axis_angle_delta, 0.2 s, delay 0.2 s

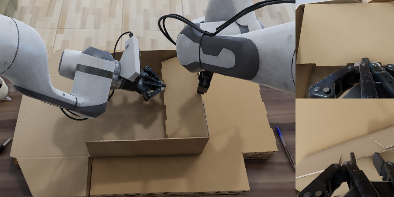R 503 -225 194, -1 -1 -100, -95 30 1, 35. L 546 -126 120, 6 -90 -43, -100 -6 -2, 0. Camera -5 -22 899, 55 -4 -84, -1 -100 5

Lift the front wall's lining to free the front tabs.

right position: -0.1 0.3 -1.0; rotation: 0.27 -0.38 0.89 1.6; gripper: 3.5
left position: -1.2 -0.5 7.4; rotation: -0.14 0.73 -0.67 2.1; gripper: 0.0
